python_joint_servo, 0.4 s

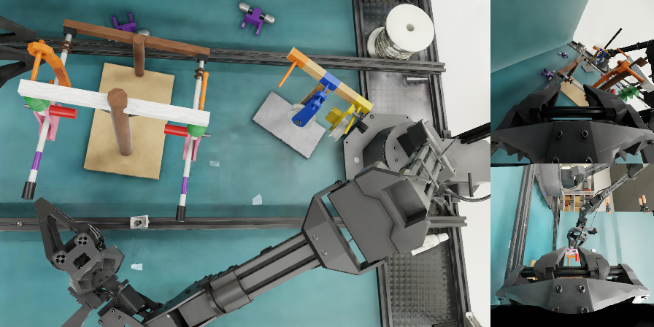R joints 30 47 -17 -95 78 31, -105 122 150, 73 68 -1, 0 2 100, 25. L joints 31 -19 72 22 -39 -41, 127 160 151, 28 -93 -26, -81 -37 45, 53. Camera -171 -3 758, 22 -22 -95, -3 -97 22
right.servo_j([0.521, 0.820, -0.297, -1.660, 1.368, 0.539])
right.gripper.move(0.025)
left.servo_j([0.538, -0.335, 1.262, 0.386, -0.677, -0.721])
left.gripper.move(0.053)

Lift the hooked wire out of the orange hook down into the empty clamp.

right.servo_j([0.522, 0.820, -0.301, -1.662, 1.370, 0.544])
right.gripper.move(0.026)
left.servo_j([0.445, -0.547, 1.125, 0.122, -0.135, -0.812])
left.gripper.move(0.043)
